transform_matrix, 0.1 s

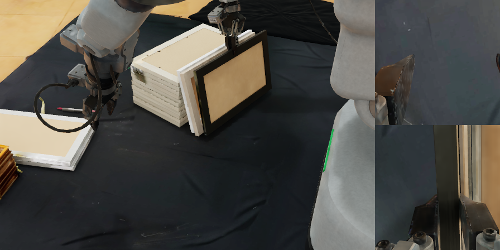R 378 -355 220, -17 19 -97, 91 -34 -23, 14. L 542 167 273, 26 -24 -93, -17 -97 20, 56. Camera 62 885 893, 28 -75 -60, -94 -35 0
right matrix: 0.372 0.913 -0.171 0.378 0.921 -0.340 0.189 -0.355 0.115 -0.228 -0.967 0.220; gripper: 0.014
left matrix: 0.949 -0.172 0.265 0.542 -0.109 -0.966 -0.236 0.167 0.296 0.195 -0.935 0.273; gripper: 0.056

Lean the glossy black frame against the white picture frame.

right matrix: 0.371 0.910 -0.184 0.382 0.923 -0.340 0.182 -0.362 0.103 -0.237 -0.966 0.213; gripper: 0.000
left matrix: 0.949 -0.171 0.265 0.542 -0.107 -0.965 -0.238 0.166 0.297 0.197 -0.934 0.273
